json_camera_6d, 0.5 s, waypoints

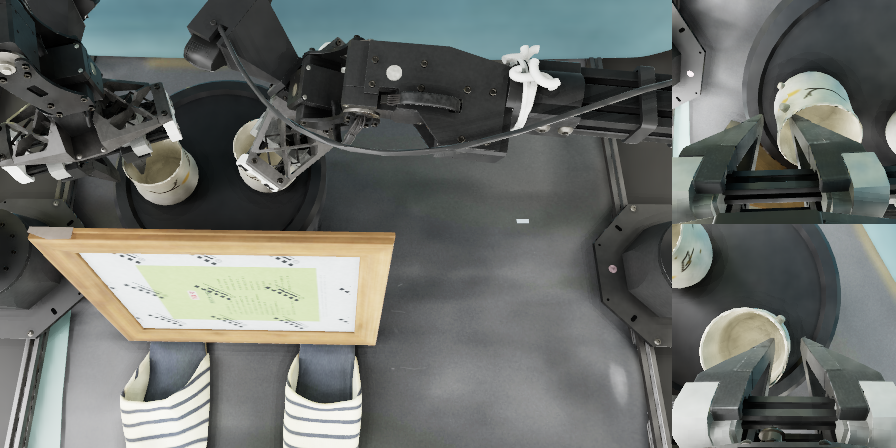R -62 -108 511, -40 -4 91, 54 -82 20, 21. L -229 -61 500, -5 30 95, 94 -30 14, 21. Camera 681, -1 -29 -96
{"right": {"position": [-0.062, -0.108, 0.511], "rotation": [-0.742, -0.569, -0.355, 0.535, -0.821, 0.198], "gripper": 0.021}, "left": {"position": [-0.229, -0.061, 0.500], "rotation": [-0.332, -0.904, 0.270, 0.942, -0.303, 0.144], "gripper": 0.021}}

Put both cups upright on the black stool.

{"right": {"position": [-0.059, -0.106, 0.509], "rotation": [-0.750, -0.568, -0.340, 0.538, -0.822, 0.187], "gripper": 0.022}, "left": {"position": [-0.232, -0.063, 0.495], "rotation": [-0.332, -0.905, 0.267, 0.942, -0.302, 0.147], "gripper": 0.022}}
